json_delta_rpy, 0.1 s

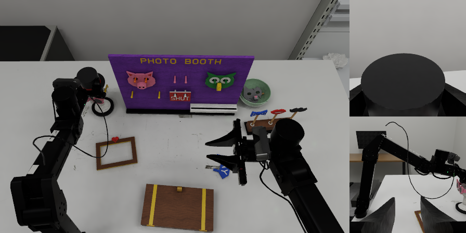R 238 -81 321, 2 100 0, 100 -2 0, 29. L 560 330 204, 98 -8 -19, -8 -100 1, 73. Camera 5 0 908, 49 1 -87, 1 -100 -1

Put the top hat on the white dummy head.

{"right": {"grip": 0.34}, "left": {"position": {"x": -0.6, "y": -0.1, "z": -0.2}, "grip": 0.36}}
